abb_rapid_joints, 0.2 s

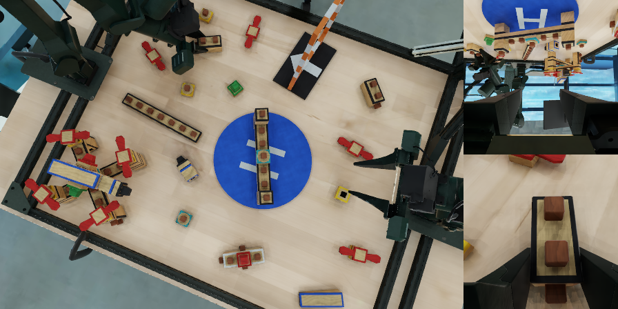R joints 43 91 18 27 10 10, -190 -203 21, -33 63 -71, 89 46 0, 31. L joints 10 25 25 -28 0 0, 35 226 202, 13 -87 -47, 99 14 0, 49. Camera 158 31 766, -14 -7 -99, -38 93 -1
T_ROB_R: MoveAbsJ [43.3,91.5,18.4,27.0,9.9,9.8], vmax, fine, tool0;
T_ROB_R: g_MoveTo 31.1;
T_ROB_L: MoveAbsJ [9.8,24.9,25.0,-28.0,0.2,0.3], vmax, fine, tool0;
T_ROB_L: g_MoveTo 49.4;

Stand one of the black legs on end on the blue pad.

T_ROB_R: MoveAbsJ [43.3,91.2,18.7,26.4,9.9,9.9], vmax, fine, tool0;
T_ROB_R: g_MoveTo 20.1;
T_ROB_L: g_MoveTo 49.2;
